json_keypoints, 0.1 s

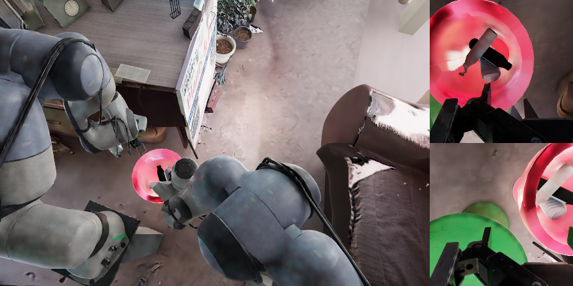R 246 183 11, -6 16 -99, 38 92 12, 88. L 342 447 29, -16 -4 -99, 39 92 -11, 88. Camera 124 -16 1041, 34 13 -93, 35 -94 0
{"right": {"points": [254.0, 164.4, 128.9, 225.9, 133.8, 4.0, 267.0, 232.8, 17.2]}, "left": {"points": [361.4, 452.1, 146.9, 362.6, 496.3, 22.9, 320.8, 397.4, 34.3]}}

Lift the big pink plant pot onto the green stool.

{"right": {"points": [241.0, 212.8, 89.7, 210.5, 183.1, -34.8, 255.1, 280.7, -22.1]}, "left": {"points": [356.7, 460.3, 90.2, 356.4, 503.3, -34.1, 311.6, 406.0, -20.9]}}
